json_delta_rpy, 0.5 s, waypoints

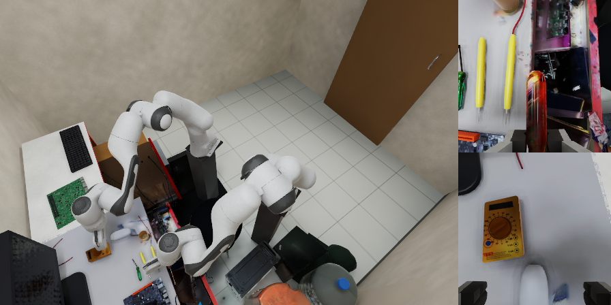R 724 -229 331, 11 -8 -99, -50 -86 1, 78. L 626 88 294, 16 -16 -97, -92 33 -21, 16. Camera 624 441 1429, -46 -36 -81, -62 78 0

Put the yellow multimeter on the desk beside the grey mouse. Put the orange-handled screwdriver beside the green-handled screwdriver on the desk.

{"right": {"position": {"x": -116.9, "y": -49.7, "z": 23.4}, "rotation": {"roll": 0.4, "pitch": -0.2, "yaw": 0.1}}, "left": {"position": {"x": 64.3, "y": -102.8, "z": -3.2}, "rotation": {"roll": -0.5, "pitch": -2.6, "yaw": 0.3}, "grip": 0.00}}
